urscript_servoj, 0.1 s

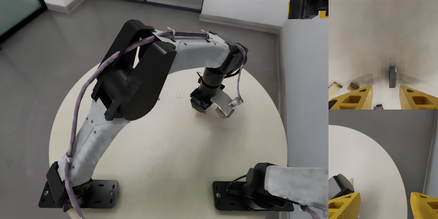R joints -16 76 95 -70 -7 -12, 314 -300 333, 63 -5 -78, -4 -100 4, 52. L joints -52 137 112 -66 -1 79, 287 -131 22, 1 1 -100, -76 65 0, 26. Camera -45 -5 527, 53 2 -85, 1 -100 -1
servoj([-0.2781, 1.3303, 1.6533, -1.2208, -0.1136, -0.2101]) # right
rq_move(115) # right
servoj([-0.9109, 2.3880, 1.9606, -1.1471, -0.0102, 1.3777]) # left
rq_move(184) # left

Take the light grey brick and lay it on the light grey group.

rq_move(117) # right
servoj([-0.9134, 2.3910, 1.9244, -1.1264, 0.0054, 1.3753]) # left
rq_move(181) # left
